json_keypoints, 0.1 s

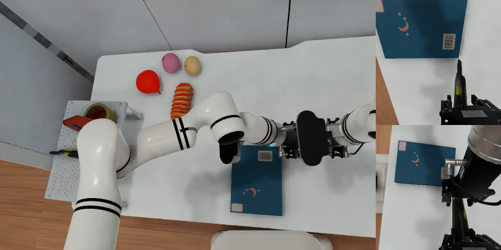R 339 -140 164, 14 6 -99, 99 6 15, 31. L 341 -77 133, 9 -47 -88, 100 5 8, 46. Camera 150 -2 919, 29 26 -92, 6 -96 -26
{"right": {"points": [322.2, -146.3, 282.8, 314.3, -141.1, 160.5, 364.6, -138.1, 168.0]}, "left": {"points": [330.2, -21.0, 238.9, 373.7, -75.4, 135.8, 308.4, -78.5, 130.7]}}

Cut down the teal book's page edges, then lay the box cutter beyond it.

{"right": {"points": [322.3, -146.3, 282.8, 329.6, -140.2, 162.8, 349.3, -139.0, 165.7]}, "left": {"points": [333.3, 19.1, 238.6, 376.8, -36.7, 136.2, 310.8, -40.6, 131.8]}}
